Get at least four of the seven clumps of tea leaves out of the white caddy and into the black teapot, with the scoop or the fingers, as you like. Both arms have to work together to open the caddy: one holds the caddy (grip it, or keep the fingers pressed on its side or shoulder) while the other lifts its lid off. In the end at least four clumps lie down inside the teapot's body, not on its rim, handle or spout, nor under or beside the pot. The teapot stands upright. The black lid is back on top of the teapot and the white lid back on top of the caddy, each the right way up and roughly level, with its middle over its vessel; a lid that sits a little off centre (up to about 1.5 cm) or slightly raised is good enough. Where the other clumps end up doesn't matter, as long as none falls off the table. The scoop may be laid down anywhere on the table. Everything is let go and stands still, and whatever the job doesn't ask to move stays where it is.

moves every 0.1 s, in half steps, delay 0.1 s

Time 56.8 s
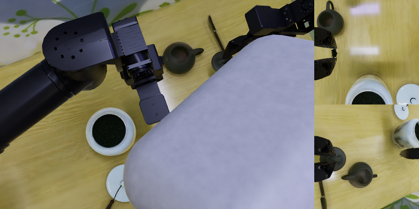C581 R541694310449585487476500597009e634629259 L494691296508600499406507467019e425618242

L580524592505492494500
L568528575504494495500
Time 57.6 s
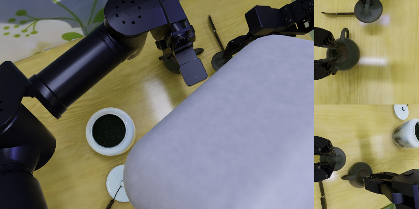C581 R541694310449585487476500597009e634629259 L512704318513599506409514461019e445622255

L504508497
L504502497
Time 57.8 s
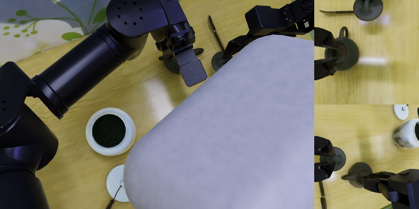C581 R541694310449585487476500597009e634629259 L512706318513599506409514460019e446622255

L504502497
L504502497
L504502497
L504502497
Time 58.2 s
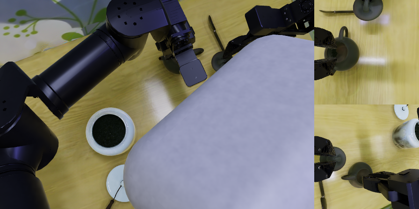C581 R541694310449585487476500597009e634629259 L512706318513599506409514461019e446622255

hold
hold
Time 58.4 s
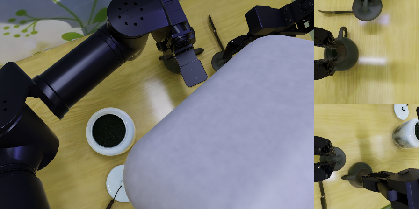C581 R541694310449585487476500597009e634629259 L513706317513599506409514461019e446622255

hold
L500500500500500500514
L500500500500500500508
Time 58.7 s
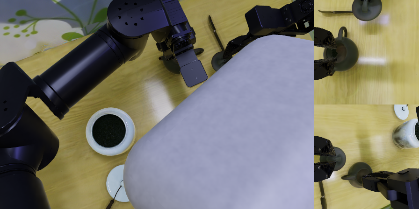C581 R541694310449585487476500597009e634629259 L513706317513599505409514461020e446622255

L500500500500500500505
hold
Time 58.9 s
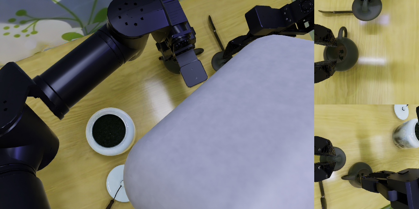C581 R541694310449585487476500597009e634629259 L513706317513599505409514461027e446622255

hold
hold
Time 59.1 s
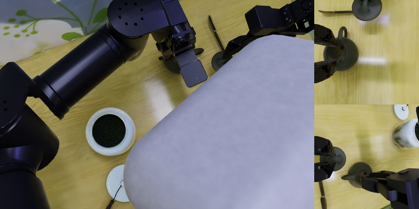C581 R541694310449585487476500597009e634629259 L513706317513599505409514461027e446622255

L497470496
L495442493
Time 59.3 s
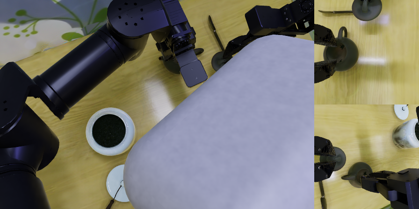C581 R541694310449585487476500597009e634629259 L513705317513599505409514461027e446622255

L476436482503500504500
L458446467502502505500
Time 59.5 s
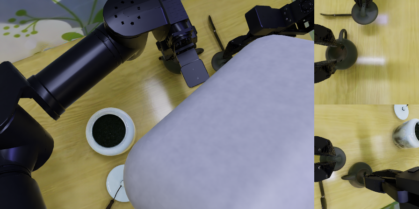C581 R541694310449585487476500597009e634629259 L512700315512599505409513461027e443621254

L436462434501504507500
L418470416503502508500
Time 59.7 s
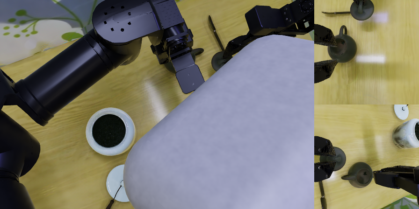C581 R541694310449585487476500597009e634629259 L508695310510599505408512463027e437620251

L409476398504502511500
L407476393501504512500
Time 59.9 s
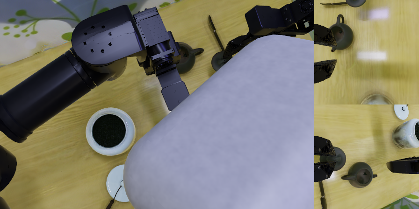C581 R541694310449585487476500597009e634629259 L499692301507600506407509464027e428620244

L406478390501504512500
L406480390503504512500
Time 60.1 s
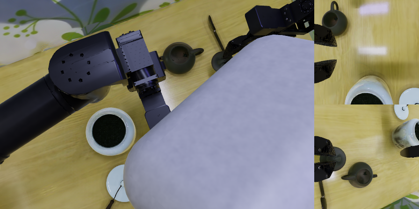C581 R541694310449585487476500597009e634629259 L489689290503600507406505466027e420618234

L410492392501504512500
L414500397500504509500
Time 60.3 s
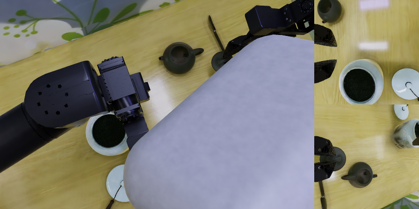C581 R541694310449585487476500597009e634629259 L480688280499600508406501467027e412616224

L434506420501502507500
L451506441499500506500
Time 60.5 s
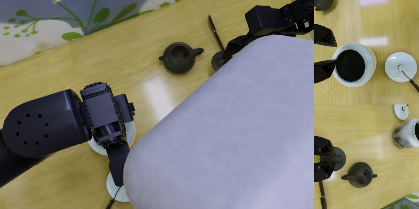C581 R541694310449585487476500597009e634629259 L472688270496599509405499469027e407613214

L475504468
L490502489
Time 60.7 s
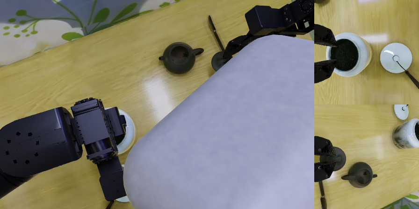C581 R541694310449585487476500597009e634629259 L468689265494599509405497469027e405611209

hold
hold
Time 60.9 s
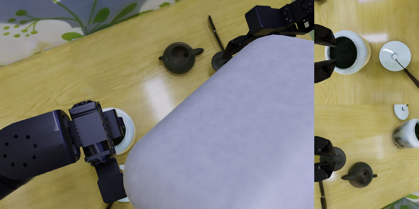C581 R541694310449585487476500597009e634629259 L467689265494599509405497469027e405611208

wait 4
L500516500504506502500
L500530500508512502500
L499540493506512501500
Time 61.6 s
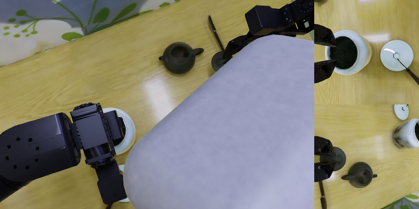C581 R541694310449585487476500597009e634629259 L468690265493599512404497472027e405611207

L495544496504510502500
L496536498
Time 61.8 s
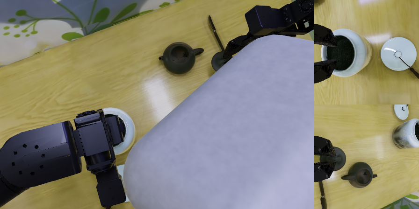C581 R541694310449585487476500597009e634629259 L467695265494599515403497476027e405612206

L500528500
L501518503
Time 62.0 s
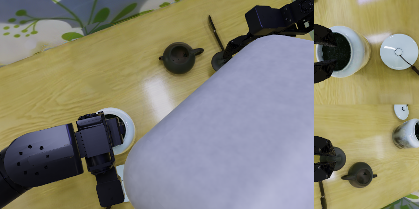C581 R541694310449585487476500597009e634629259 L467698265493599515403497477027e406613206

L500514500
L499508502
